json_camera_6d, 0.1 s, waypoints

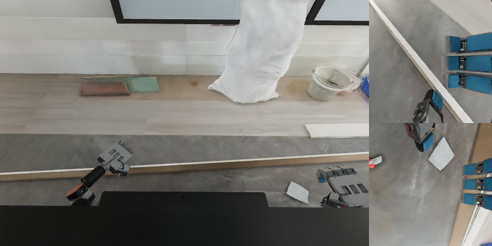R 607 308 744, 29 69 66, -55 69 -47, 82, tips -100 -51 144, -126 -150 145, -99 -167 142, -71 -183 139. L -335 235 919, -50 59 64, -5 -75 66, 10, tips -100 73 131, -85 92 119, -58 105 115, -32 118 106. Base. Camera 953, 0 -59 -81
{"right": {"position": [0.607, 0.308, 0.744], "rotation": [0.782, 0.226, -0.581, -0.551, 0.686, -0.475], "gripper": 0.082, "thumb": [-0.100, -0.051, 0.144], "index": [-0.126, -0.150, 0.145], "middle": [-0.099, -0.167, 0.142], "ring": [-0.071, -0.183, 0.139]}, "left": {"position": [-0.335, 0.235, 0.919], "rotation": [-0.868, -0.298, -0.398, -0.046, -0.749, 0.661], "gripper": 0.010, "thumb": [-0.100, 0.073, 0.131], "index": [-0.085, 0.092, 0.119], "middle": [-0.058, 0.105, 0.115], "ring": [-0.032, 0.118, 0.106]}, "base": [0.000, 0.000, 0.000]}

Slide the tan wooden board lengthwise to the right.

{"right": {"position": [0.607, 0.309, 0.744], "rotation": [0.781, 0.229, -0.581, -0.554, 0.683, -0.475], "gripper": 0.086, "thumb": [-0.099, -0.051, 0.144], "index": [-0.125, -0.149, 0.145], "middle": [-0.098, -0.166, 0.142], "ring": [-0.070, -0.182, 0.139]}, "left": {"position": [-0.335, 0.236, 0.919], "rotation": [-0.864, -0.300, -0.403, -0.045, -0.752, 0.657], "gripper": 0.011, "thumb": [-0.100, 0.073, 0.131], "index": [-0.085, 0.092, 0.119], "middle": [-0.058, 0.105, 0.115], "ring": [-0.032, 0.118, 0.106]}, "base": [0.000, 0.000, 0.001]}
